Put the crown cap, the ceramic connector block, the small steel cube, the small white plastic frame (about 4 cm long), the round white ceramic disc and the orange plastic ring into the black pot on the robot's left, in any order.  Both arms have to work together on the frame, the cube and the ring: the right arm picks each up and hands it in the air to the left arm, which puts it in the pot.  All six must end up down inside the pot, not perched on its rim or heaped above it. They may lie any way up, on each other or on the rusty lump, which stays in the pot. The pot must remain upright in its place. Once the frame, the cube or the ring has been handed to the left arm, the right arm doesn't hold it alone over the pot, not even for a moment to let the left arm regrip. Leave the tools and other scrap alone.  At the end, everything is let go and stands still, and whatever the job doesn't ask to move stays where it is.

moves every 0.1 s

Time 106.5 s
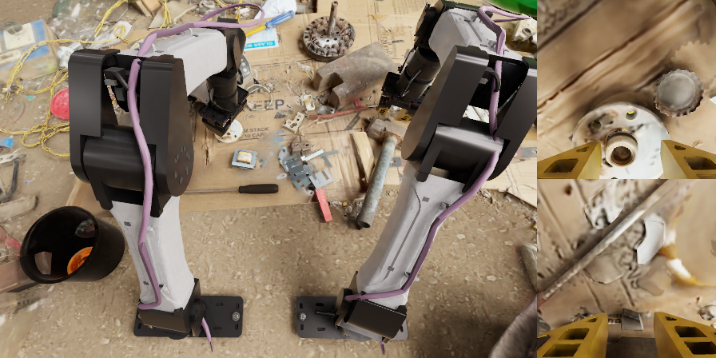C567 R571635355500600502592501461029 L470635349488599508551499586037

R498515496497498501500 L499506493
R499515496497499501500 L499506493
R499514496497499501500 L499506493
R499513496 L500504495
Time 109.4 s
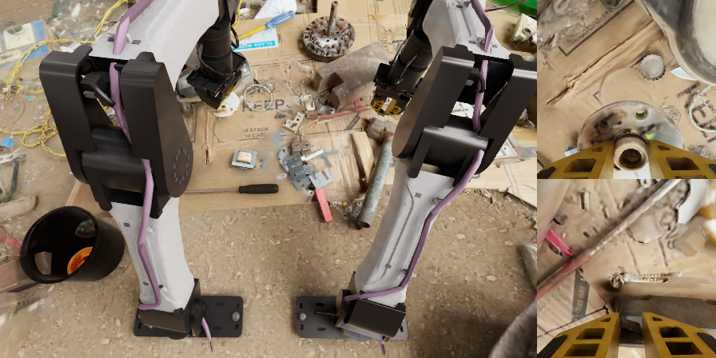C567 R562628353492600495592505461014 L471613349489599505551501586021

R470466494503507509500 L478459471502498502500
R464466494503508511500 L472459466502498503500
R469472494502507510500 L474465472503498503500
R467474493502507510500 L472473472503499503500
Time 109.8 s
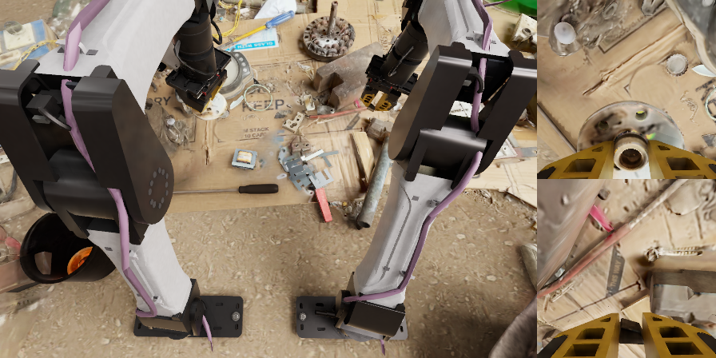C567 R554623353485599496590512457014 L465604341489599505549501587021

R466475491501507511500 L470482470502500503500
R463474490500508512500 L465485465502499503500
R469475492501507511500 L471482476505499503500
R467475491501507511500 L472481478506500503500
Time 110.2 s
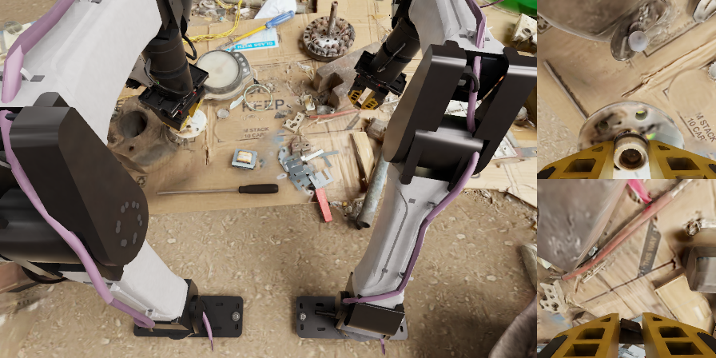C567 R546620352477597496586519453014 L457604330488599501547505588021

R465475490500508512500 L471484478506501504500
R461474490500508513500 L466487472505501504500
R468475492501507511500 L472487478505500504500
R467475491501507511500 L472486479506501504500
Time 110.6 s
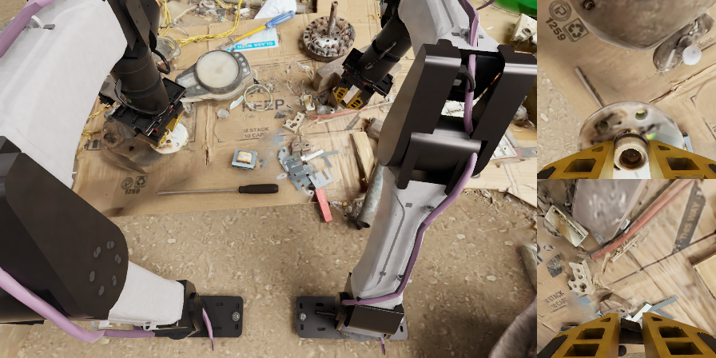C567 R536617350467594496582526449014 L449603321488599502546504588021

R466475491501507512500 L471487477506501504500
R462474491500508513500 L465488471505501504500
R469476494501507511500 L472487478505501504500
R468475495502507511500 L474487479505502504500
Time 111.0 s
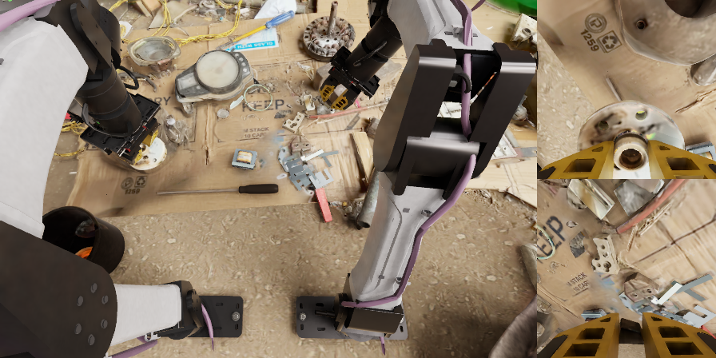C567 R528614349459591495576532444014 L440602313487599504545503589021

R467475494502507512500 L473489476504502504500
R463474493502508513500 L468491470503501504500
R469475495503507511500 L474489478504501504500
R468475496503507512500 L476489479504503504500
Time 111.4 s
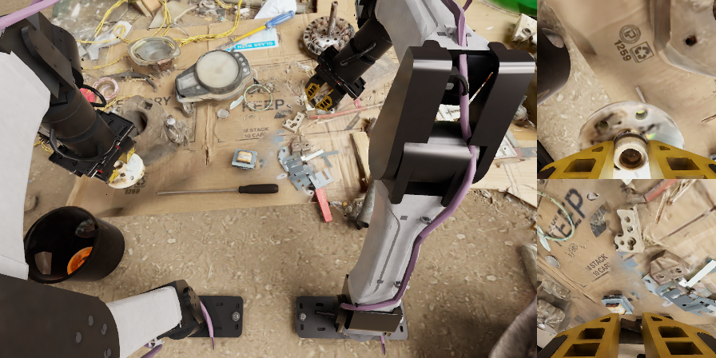C567 R519611347451587496571537440014 L432601304486599503543503590021

R467475497503507513500 L474490477504503504500
R463474496502508514500 L469491471504502503500
R470476497502506512500 L475490478504502504500
R468474496502506512500 L476490479504503504500
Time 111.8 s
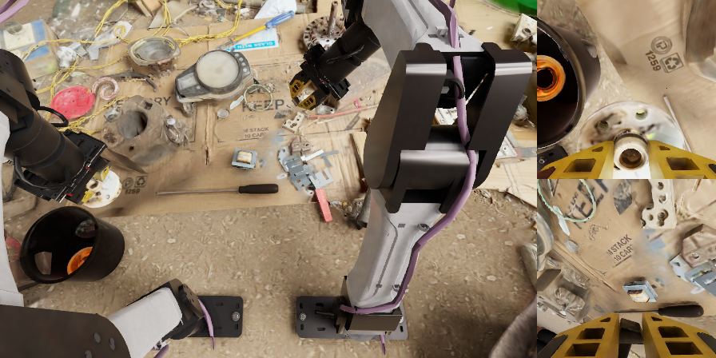C567 R510608346443582498564542436014 L423601295486599504542503591021

R467474496502507513500 L475491478504504504500
R463473494502508514500 L469492471504503504500
R470475496503506512500 L476491478504503504500
R468473497503506513500 L477495480504504505500
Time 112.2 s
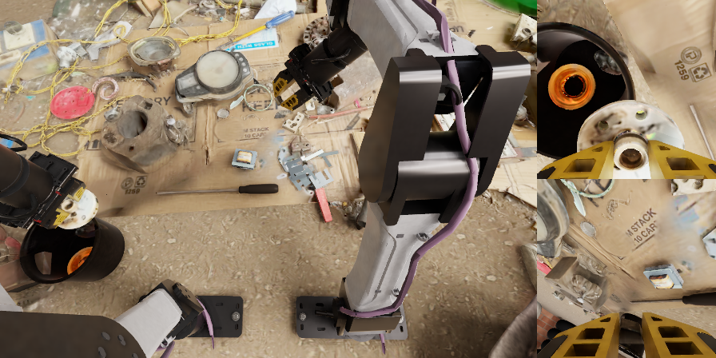C567 R502606344438578499558546432014 L416601287486599504540502592021

R467473497503507514500 L476499479503504505500
R463473495502508515500 L471502473503503505500
R471474496503506513500 L476498481503503506500
R469472498503506513500 L482508488504505506500
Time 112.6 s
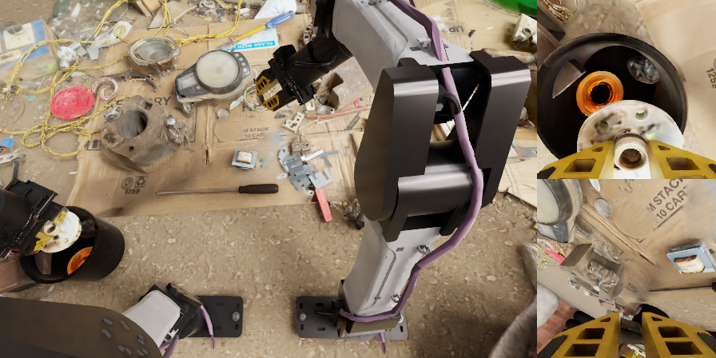C567 R492603343430572502549550428014 L409605278486599504540502592021

R467472499503506514500 L485518492504505506500
R465472496502507514500 L485526490504504506500
R472474497503505512500 L484515494504502507500
R475473497504504511500 L484510502505502508500
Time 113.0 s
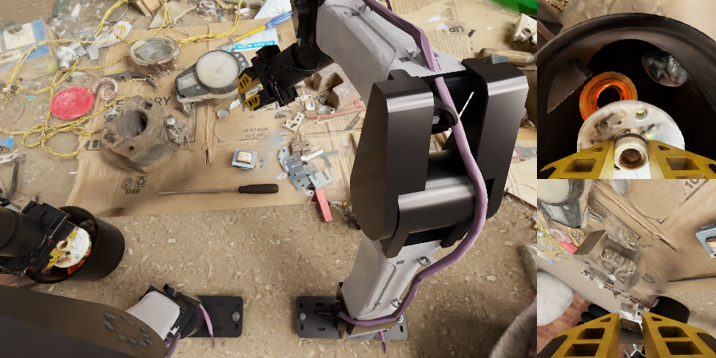C567 R484600342425566504542552426014 L408615273488599504542502591021

R479474499504503509500 L485508507505502509500
R481477497504503508500 L487511506504501507500
R484477497504502507500 L489510505503501506500
R485478496504501506500 L488507506503500506500
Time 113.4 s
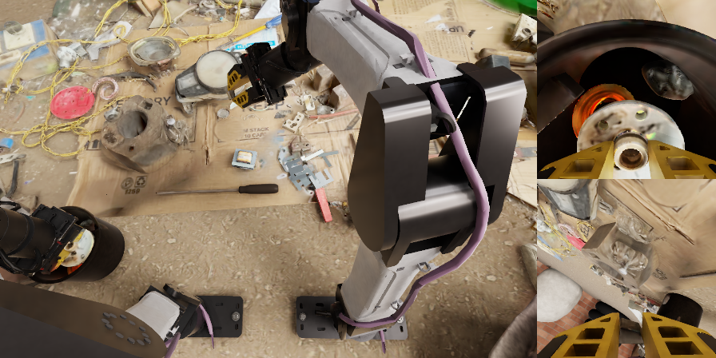C567 R479598342423564507538553424014 L407620274486599505543501590021

R487478496504501506500 L488505505503500506500
R489479497504501506500 L489504504503500505500
R490479496504501506500 L490503504503500505500
R491480496504500505500 L490503504502500505500
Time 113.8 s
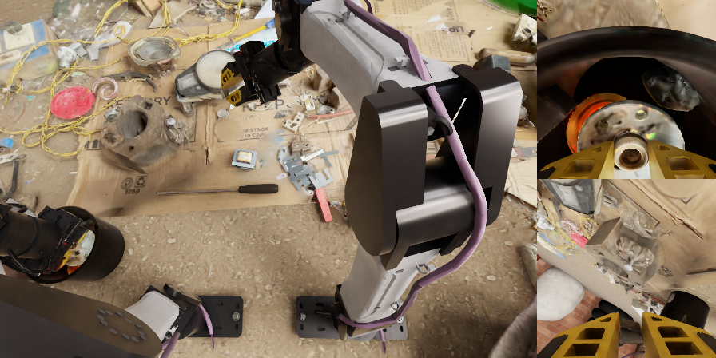C567 R477597342423563507536553424014 L406623275485599506543501590021

R491480495504500505500 L491504503502500504500
R492481495505500505500 L491501503502500504500
R494481496505500505500 L492498503502500504500
R496482497505500505500 L492496503502500505500
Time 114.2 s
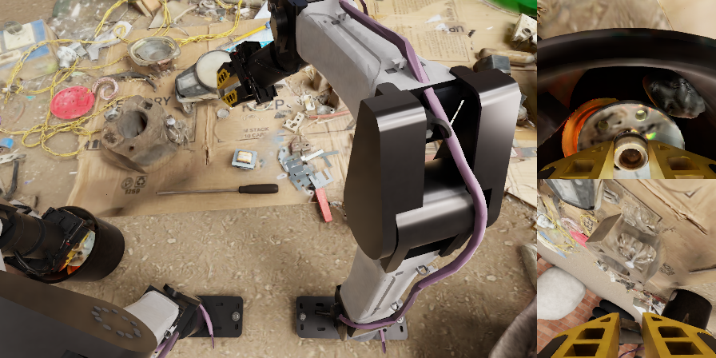C567 R475597341422563507536553423014 L406625275485599506544501590021

R497482497505500504500 L492495502502500504500
R497483497505500504500 L493495502502500504500
R497483496505500504500 L493494502502500504500
R497484497504499504500 L494495502502499504500
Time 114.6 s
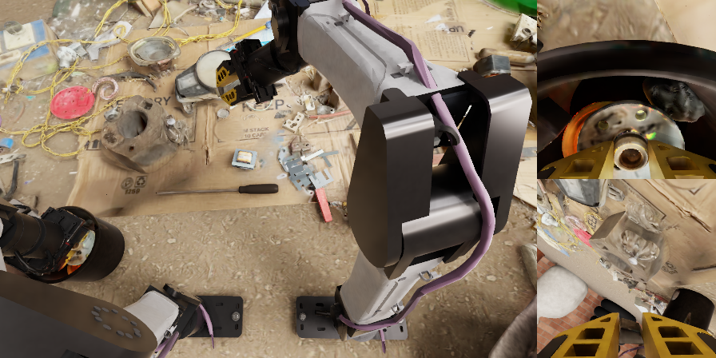C567 R475595341422562509535555424014 L405625275484599507544501590021

R497489498503499503500 L495495501501499503500
R498496500 L496495501
L498496500
L498496500
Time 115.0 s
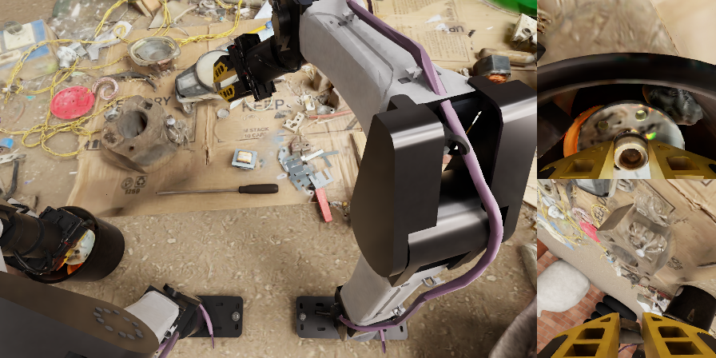C567 R474592341420559510534558426014 L404624275483598508544501590021

R500502500 L498497501
R500502500 L499498501
R500502500
R500502500
R500502500
R500502500
R500502500
R500502500
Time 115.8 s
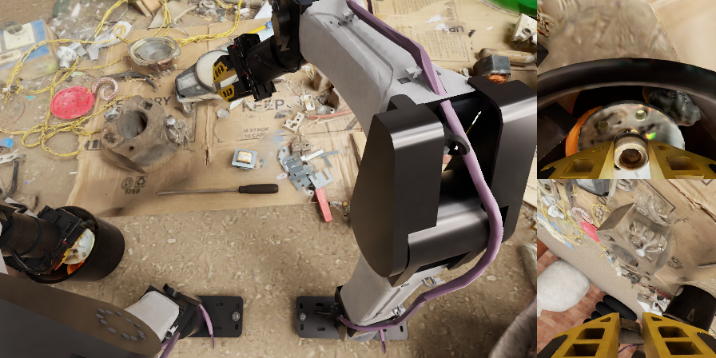C567 R474592341420559510534558426014 L404624276482598508543501590021

hold
hold
hold
L500501499500500500514
L500500499500500500512
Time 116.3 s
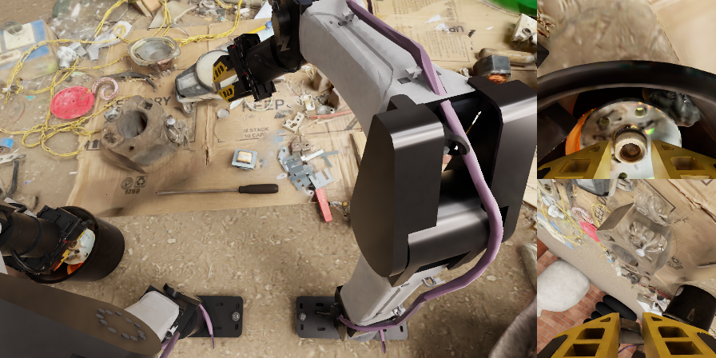C567 R474592341420559510534558426014 L404624276482598508543501590029

L498488500500501500507
L497475502
L501457505501500497500
L508447505501500493500
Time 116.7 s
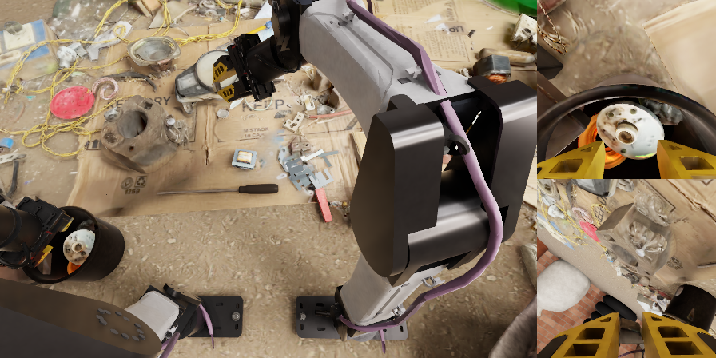C567 R474592341420559510534558426014 L401616277479597509543500590033

L523454509503498484500
L537466513504497476500
L549484518505497469500
L554492522506496466500
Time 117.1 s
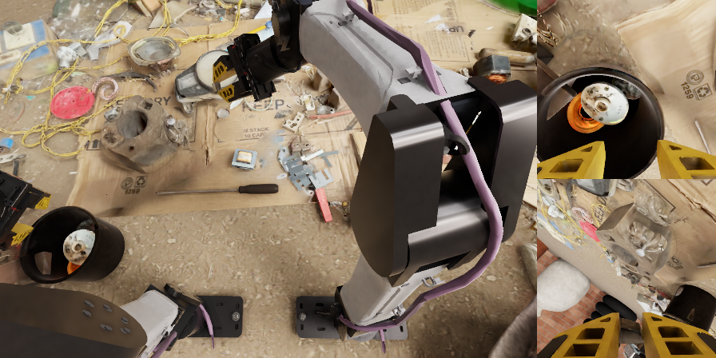C567 R474592341420559510534558426014 L406600283492598516540489591033

L542498515504496474500
L540497518505496475500
L541495522506495474500
L533496519505497479500
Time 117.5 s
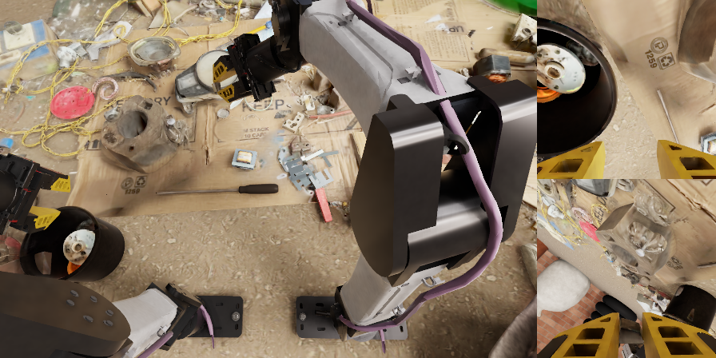C567 R474592341420559510534558426014 L415598289511597522533476591033

L534496522506496478500
L537495524507495476500
L542493531508495472500
L544492534509494470500
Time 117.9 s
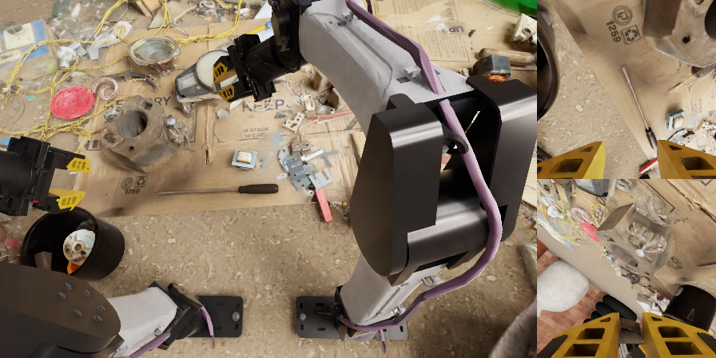C567 R474592341420559510534558426014 L424596297528592529525464590033

L533493524506495477500
L533492524506495476500
L535491526507495475500
L530493521505496479500
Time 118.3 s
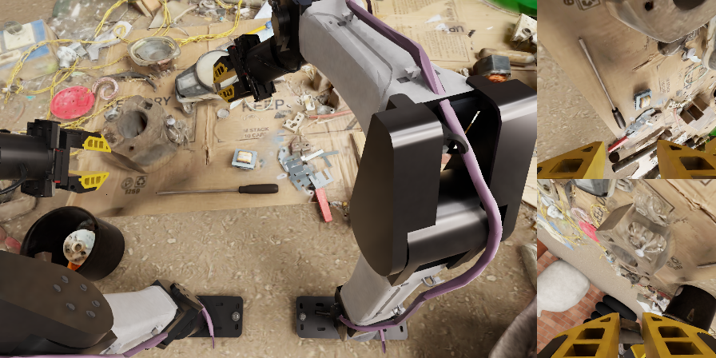C567 R474592341420559510534558426014 L433594304543583536514454588033

L532493524506496477500
L534493527507495475500
L539493532508494471500
L542493534508494469500
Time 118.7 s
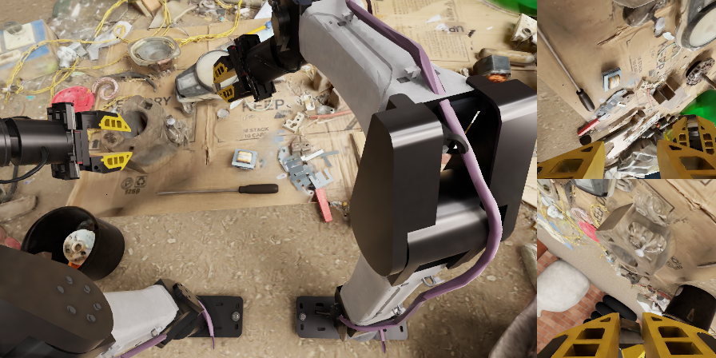C567 R474592341420559510534558426014 L442591312555571544502447585033

L529495525506495475500
L529493526507495475500
L531493528507494474500
L538494531508495472500
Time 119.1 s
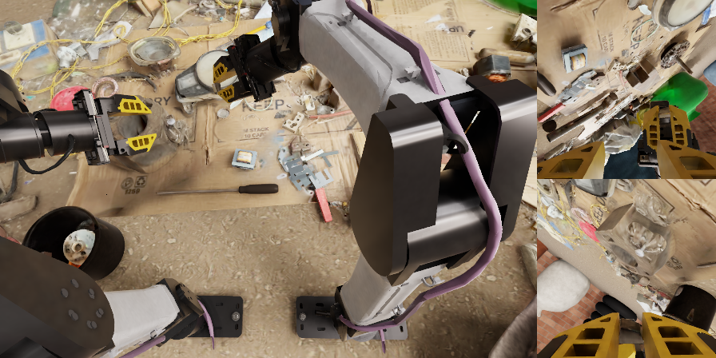C567 R474592341420559510534558426014 L449591319565558550489443581033

L538491531509495472500
L528487526509495478500
L522487523508496483500
L518490521507498488500
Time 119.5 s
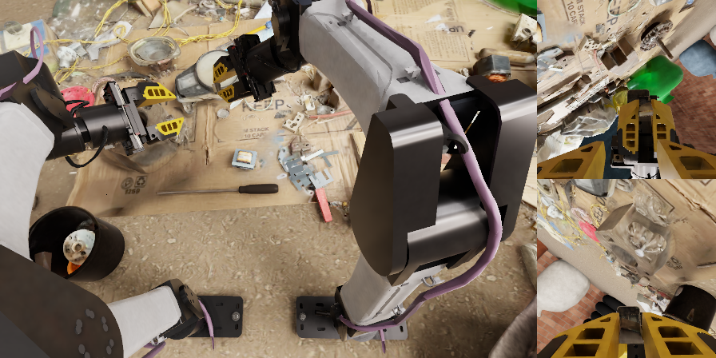C567 R474592341420559510534558426014 L460590327572542556473443578033

L519495517505499490500
L516497514504500492500
L514497510504500493500
L512497508504501495500
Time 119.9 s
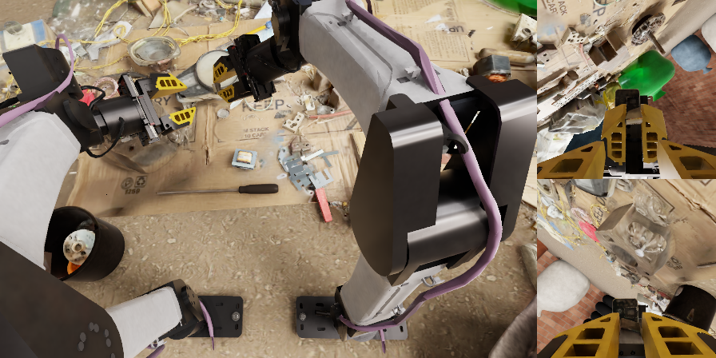C567 R474592341420559510534558426014 L464590332573536558468443576033

L511498506503501495500
L511499505503501496500
L511501504502501496500
L511502503502501497500
